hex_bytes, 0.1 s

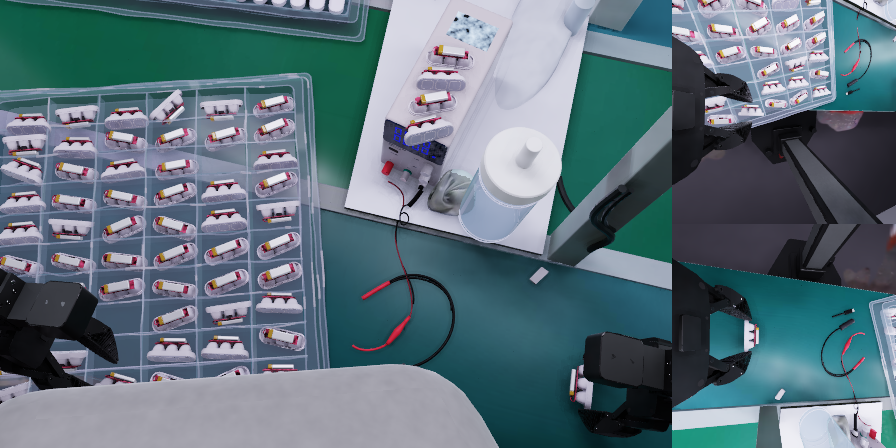R 318 865 67, -25 97 7, 19 -2 98, 61. L -283 823 75, 36 89 -29, -24 -22 -95, 36. Camera 891, 0 95 31, 100 0 0

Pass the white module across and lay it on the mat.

7FD80382D800800800C968057FB7FD800800800981
